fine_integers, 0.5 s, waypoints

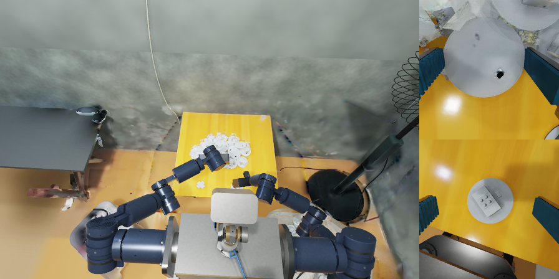R 405 -93 77, 33 29 -90, 26 -94 -21, 82. L 537 39 30, 27 -13 -95, 0 -99 14, 67. Camera -151 49 1312, 56 3 -83, 5 -100 0
40549,-9264,7717,-28193,-3157,-5297,8183,53726,3932,3006,29788,328,4157,6742

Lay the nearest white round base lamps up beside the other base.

40811,-8939,9005,-26678,-78,-2987,8186,52455,3763,4484,29764,294,4303,6098
